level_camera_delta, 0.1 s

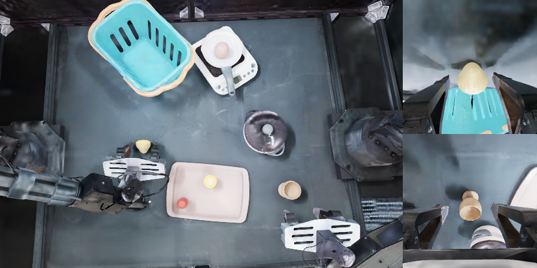R 246 640 -63, 0 97 26, -100 1 -3, 63. L -153 717 114, 2 77 63, -100 0 3, 59. Camera 739, 1 98 20, 100 -1 0

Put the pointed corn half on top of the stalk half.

R500500500500500500501 L499501500500500500467
